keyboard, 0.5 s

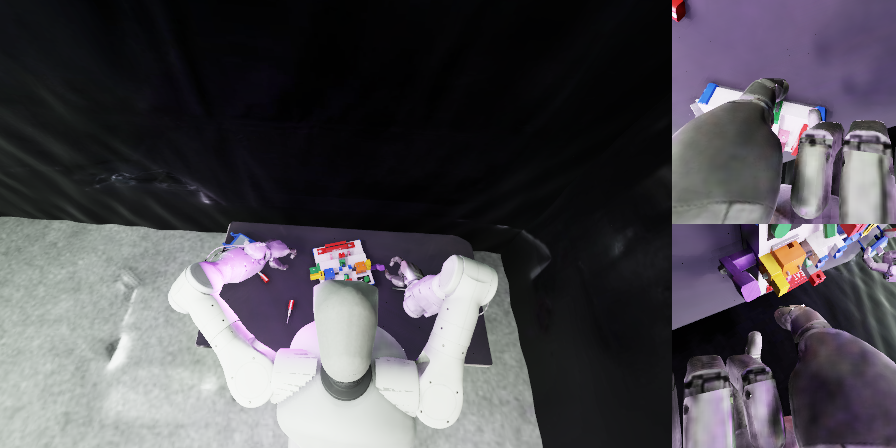R 247 1174 529, -57 71 42, -58 2 -81, 26, tips -39 -77 198, -35 -109 197, -18 -75 99, 1 -78 91, 19 -87 80. L -175 1239 586, 20 98 -1, 39 -7 92, 34, tips -45 75 198, -44 118 199, -17 75 101, 3 76 93, 21 82 84. Camera 1324, 2 85 53, 100 -2 0

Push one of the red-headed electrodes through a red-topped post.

L> a27 f5 s13 e5 j3 x1
